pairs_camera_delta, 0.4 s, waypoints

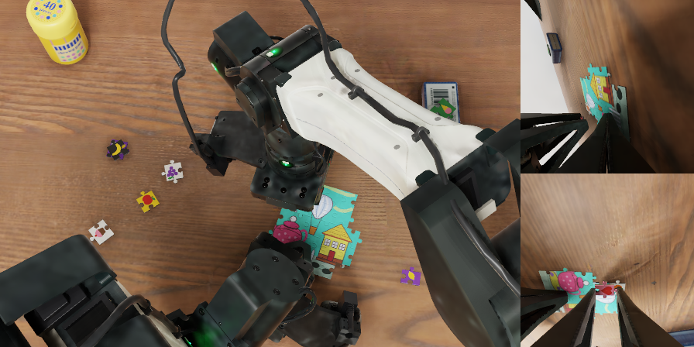R 40 16 886, 6 40 91, 30 -88 37, 23. L 44 84 875, 45 -41 80, -28 78 56, 0. Camera 850, -5 -40 -92

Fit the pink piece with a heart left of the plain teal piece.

R: position x=-5 y=+5 z=+7 rotation rx=-0.4 ry=+0.4 rz=+1.6 grip=-5 | L: position x=-11 y=+22 z=+16 rotation rx=-4.2 ry=-2.8 rz=+2.5
